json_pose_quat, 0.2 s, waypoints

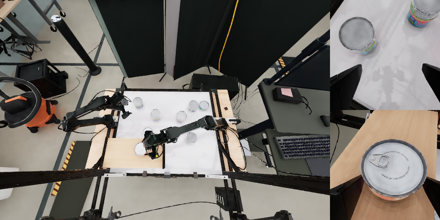R -204 138 185, -24 71 -66, 95 32 0, 79. L 94 297 151, 25 -43 -86, -87 -49 -1, 79. Camera -305 -3 1023, 41 1 -91, 2 -100 -1
{"right": {"position": [-0.204, 0.138, 0.185], "rotation": [0.334, -0.530, -0.742, -0.241], "gripper": 0.079}, "left": {"position": [0.094, 0.297, 0.151], "rotation": [0.127, 0.833, -0.488, 0.227], "gripper": 0.079}}

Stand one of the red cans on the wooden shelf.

{"right": {"position": [-0.204, 0.138, 0.172], "rotation": [0.334, -0.534, -0.737, -0.245], "gripper": 0.062}, "left": {"position": [0.094, 0.296, 0.151], "rotation": [0.130, 0.831, -0.491, 0.229], "gripper": 0.080}}
